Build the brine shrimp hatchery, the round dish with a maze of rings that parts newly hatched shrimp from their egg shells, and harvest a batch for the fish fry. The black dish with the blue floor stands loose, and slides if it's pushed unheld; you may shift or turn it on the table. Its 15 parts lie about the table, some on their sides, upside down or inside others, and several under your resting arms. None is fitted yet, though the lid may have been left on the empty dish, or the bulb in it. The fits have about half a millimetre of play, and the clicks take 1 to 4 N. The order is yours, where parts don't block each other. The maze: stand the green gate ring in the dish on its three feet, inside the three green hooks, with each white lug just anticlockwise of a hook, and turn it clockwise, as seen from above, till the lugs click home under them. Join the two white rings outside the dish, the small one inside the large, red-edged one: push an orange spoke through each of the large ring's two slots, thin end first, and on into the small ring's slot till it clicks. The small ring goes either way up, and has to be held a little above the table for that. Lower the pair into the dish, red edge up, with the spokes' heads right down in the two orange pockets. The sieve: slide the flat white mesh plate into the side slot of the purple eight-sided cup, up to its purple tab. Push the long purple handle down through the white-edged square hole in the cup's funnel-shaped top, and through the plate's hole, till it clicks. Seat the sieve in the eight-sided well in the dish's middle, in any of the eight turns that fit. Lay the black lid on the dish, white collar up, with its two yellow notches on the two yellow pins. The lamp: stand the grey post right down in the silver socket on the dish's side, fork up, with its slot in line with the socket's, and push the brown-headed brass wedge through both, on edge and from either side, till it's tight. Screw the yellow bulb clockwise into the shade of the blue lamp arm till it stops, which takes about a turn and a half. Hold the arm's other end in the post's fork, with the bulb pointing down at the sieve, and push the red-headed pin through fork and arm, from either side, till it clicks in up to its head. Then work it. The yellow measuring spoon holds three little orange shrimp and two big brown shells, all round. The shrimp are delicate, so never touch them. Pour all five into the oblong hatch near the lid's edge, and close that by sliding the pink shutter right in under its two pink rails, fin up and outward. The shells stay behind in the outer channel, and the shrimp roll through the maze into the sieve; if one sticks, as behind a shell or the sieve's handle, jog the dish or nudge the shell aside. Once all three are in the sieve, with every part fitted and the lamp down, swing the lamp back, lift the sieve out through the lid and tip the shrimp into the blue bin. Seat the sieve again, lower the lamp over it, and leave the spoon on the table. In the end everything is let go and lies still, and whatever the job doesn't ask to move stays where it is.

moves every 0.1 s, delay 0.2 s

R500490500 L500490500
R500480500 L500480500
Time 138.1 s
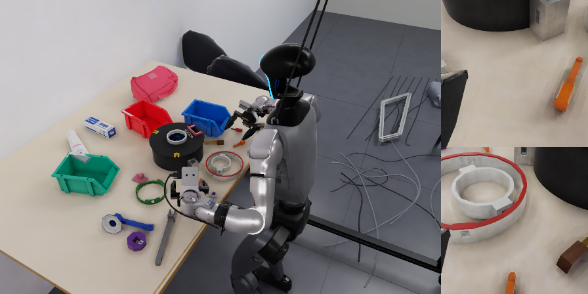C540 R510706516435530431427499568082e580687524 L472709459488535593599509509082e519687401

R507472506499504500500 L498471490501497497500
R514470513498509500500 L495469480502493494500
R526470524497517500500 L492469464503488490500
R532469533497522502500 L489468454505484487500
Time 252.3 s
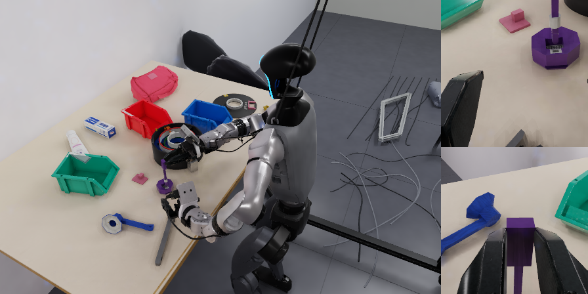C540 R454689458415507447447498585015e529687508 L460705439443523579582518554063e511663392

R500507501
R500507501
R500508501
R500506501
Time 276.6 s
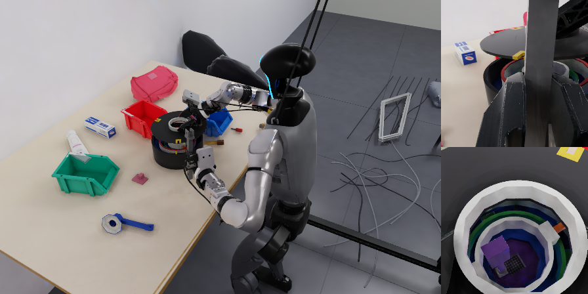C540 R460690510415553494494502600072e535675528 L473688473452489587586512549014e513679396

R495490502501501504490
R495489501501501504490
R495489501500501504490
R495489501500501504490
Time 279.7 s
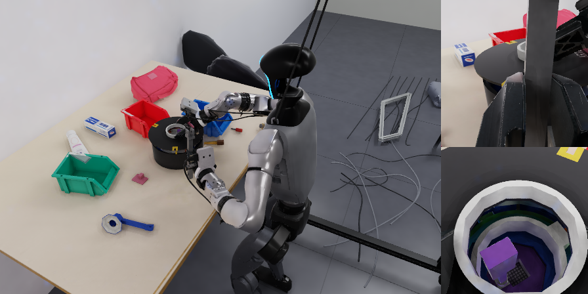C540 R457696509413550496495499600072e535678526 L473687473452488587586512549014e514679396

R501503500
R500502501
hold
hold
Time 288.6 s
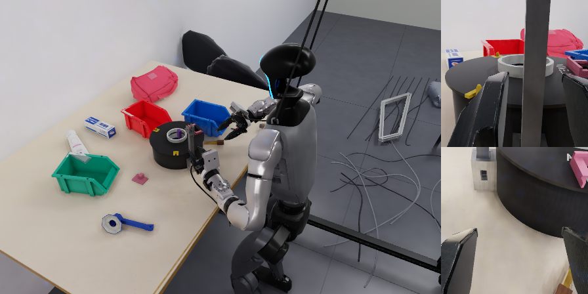C540 R500703512417533456451494587050e580671533 L476695482449476583585504553036e517693407

R537505540496511504500 L487512485475507519500
R540505542497513504500 L486512484475507519500
R542504541498514504500 L485513484474507519500
R541503539499514503500 L483512484474507519500
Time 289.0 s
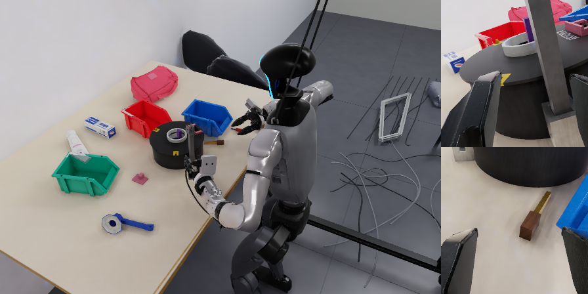C540 R513706525411529464462498592050e588666530 L474698477463489592585535539041e512686402

R541503535500514502500 L482512483474507519500
R542503532500514502500 L481512482474507519500
R542504528500514501500e516503484 L481511481473507519500
R542505526501514500500 L481509480473507519500
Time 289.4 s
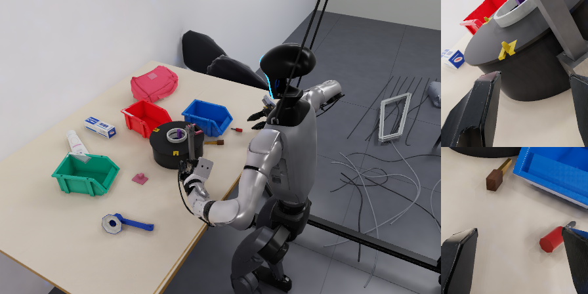C540 R528708536406526477476499597050e594665526 L469703472474511596577562514041e507678399

R543509520500514498500 L480509479473507518500
R543511516500514498500 L478508479474507518500
R536512510499512498500 L477507478474506519500
R530512507499510497500 L478507477473506519500
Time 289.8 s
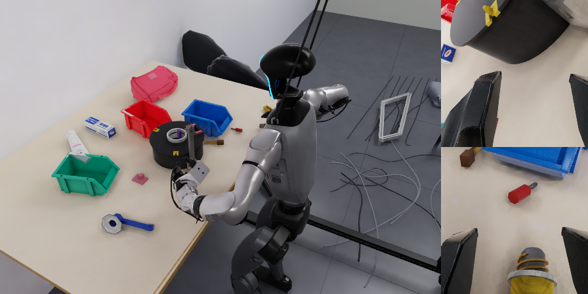C540 R541709543404525491491499600050e599666521 L465707466480536591561577483041e502671398

R519509504499506497500 L478506476472506519500
R513507502499504497500 L477504476473507518500
R508505501499503498500 L477503475473507518500
R507504501499502498500 L477504473472507518500
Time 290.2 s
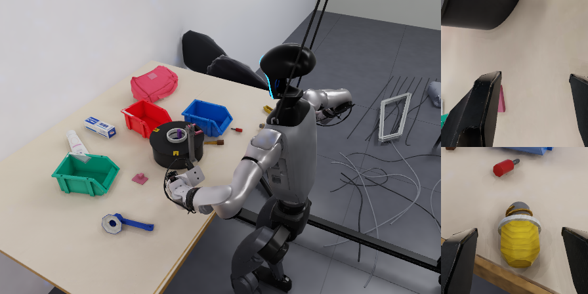C540 R549712545403525499499499600050e601668518 L459710459480559578540578452041e499665399

R507505501498502498500 L477503472472506518500
R507505501498502498500 L477502473472506518500
R506504500499502498500 L477501473472506518500
R504503499 L476499472472507519500
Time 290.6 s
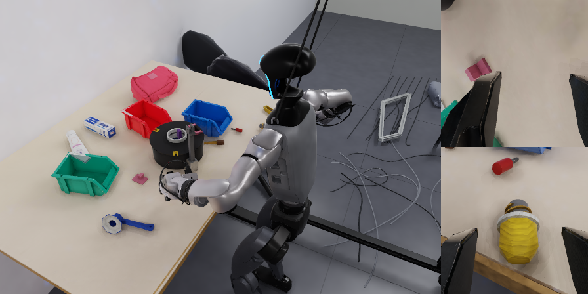C540 R549712545403525499499499600050e601668517 L454712452475575561521566428041e497661400

R502502499 L476498471472507519500
L476497471472506519500
L476496470472506519500
L476495470471506519500
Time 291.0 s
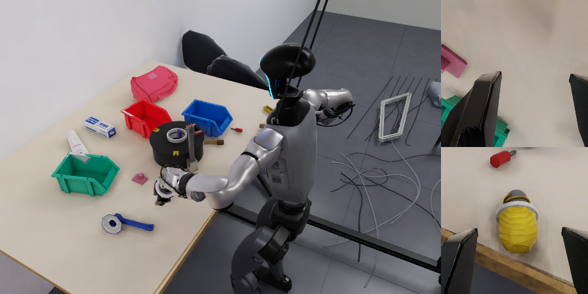C540 R551713545404527501501500600050e601668517 L449714444465585538500541409041e496659401

L476493470471506519500
L476492471471506519500
L478492473472506519500
L478492473472506519500
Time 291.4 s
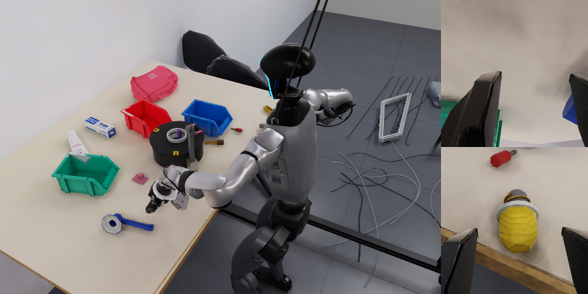C540 R551713545404527501501500600050e601668517 L442714435448585511483502401041e495659402

L481491477477505516500
L483491482482503513500
L488492488490501509500
L492493493495500506500
